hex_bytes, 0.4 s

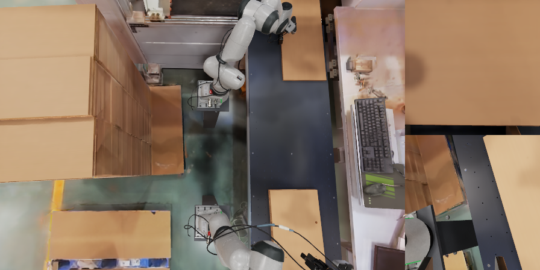R 533 1170 -447, -44 82 37, 80 54 -25, 57. L 597 1509 993, 23 97 0, -1 0 -100, 81. Camera 1513, 0 99 15, 100 0 0

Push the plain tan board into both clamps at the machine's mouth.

8008008008008008005C2916805850804816811191
